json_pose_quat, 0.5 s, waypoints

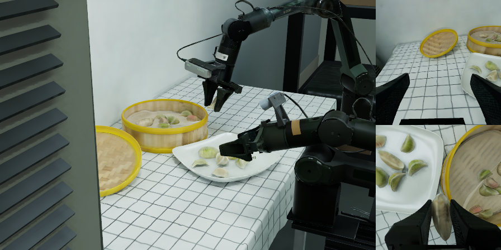R 346 4 125, 19 20 -96, 95 -29 13, 29. L 174 297 161, 94 2 -33, -3 -99 -16, 99. Camera -156 1245 619, 39 -84 -38, -91 -42 0
{"right": {"position": [0.346, 0.004, 0.125], "rotation": [0.023, -0.792, -0.594, -0.139], "gripper": 0.029}, "left": {"position": [0.174, 0.297, 0.161], "rotation": [0.056, -0.815, 0.060, -0.574], "gripper": 0.099}}

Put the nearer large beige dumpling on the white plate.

{"right": {"position": [0.298, 0.033, 0.094], "rotation": [0.027, -0.796, -0.594, -0.118], "gripper": 0.024}}
